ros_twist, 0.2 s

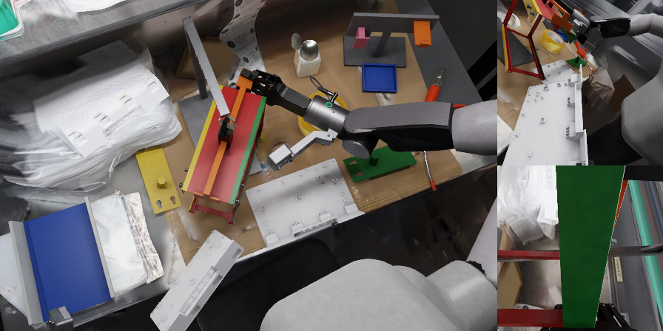R 517 -138 181, 86 51 -1, 5 -5 100, 21. L 156 231 156, 1 -91 -41, -71 -29 64, 7. Camera 135 75 1077, 24 -13 -96, -49 -87 0

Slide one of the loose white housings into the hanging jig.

right_twist: {linear: {x: 0.000, y: 0.000, z: 0.000}, angular: {x: 0.00, y: 0.00, z: 0.00}}
right_gripper: {position: 0.000}
left_twist: {linear: {x: -0.007, y: -0.016, z: 0.035}, angular: {x: -0.25, y: 0.51, z: 0.34}}
left_gripper: {position: 0.000}
